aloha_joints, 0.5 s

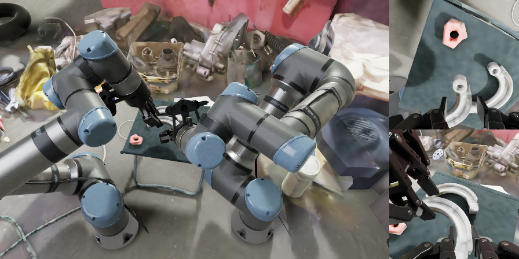R joints 45 -42 -124 -133 48 129, 186 15 319, 73 21 -65, 27 -96 0, 25. L joints -328 -138 124 -97 263 -164, 221 78 328, 9 -36 -93, 97 24 0, 45. Camera -341 -3 971, 63 -4 -78, -4 -100 2
[-5.729, -2.404, 2.164, -1.699, 4.597, -2.854, 0.52, 0.781, -0.725, -2.162, -2.328, 0.845, 2.257, 0.28]

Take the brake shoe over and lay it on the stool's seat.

[-5.729, -2.404, 2.164, -1.699, 4.597, -2.854, 0.52, 0.781, -0.708, -2.219, -2.287, 0.845, 2.258, 0.00]
